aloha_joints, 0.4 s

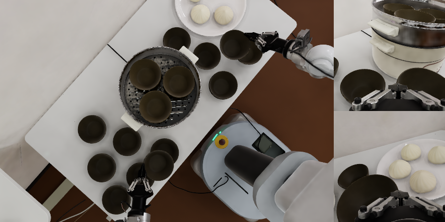R joints -80 44 29 113 69 -24 22, 501 -319 161, 82 10 -56, -4 -97 -24, 3. L joints 79 -27 -29 -92 -43 6 46, 447 322 153, 54 -66 -52, -73 -68 11, 4. Camera 482 159 1201, 4 -5 -100, -73 -68 0
[1.384, -0.479, -0.509, -1.610, -0.750, 0.111, 0.804, 0.04, -1.396, 0.771, 0.506, 1.975, 1.207, -0.424, 0.379, 0.03]

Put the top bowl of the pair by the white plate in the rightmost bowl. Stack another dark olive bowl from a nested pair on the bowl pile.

[1.411, -0.580, -0.431, -1.914, -0.698, 0.297, 0.558, 0.00, -1.693, 0.741, 0.683, 1.996, 1.233, -0.285, 0.308, 0.00]
